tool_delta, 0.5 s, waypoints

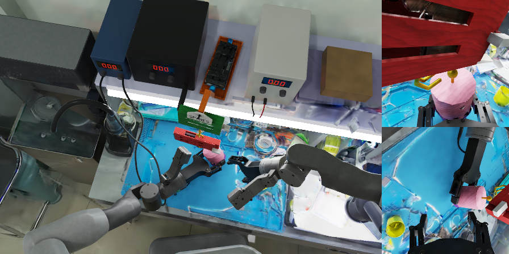R 143 965 238, -42 89 18, -63 -43 64, 68. L 85 1050 308, 82 15 56, 57 -35 -74, 57. Camera 1163, 0 93 37, 100 0 0

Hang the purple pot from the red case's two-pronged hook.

R500500500500500500501 L511486487500499501490
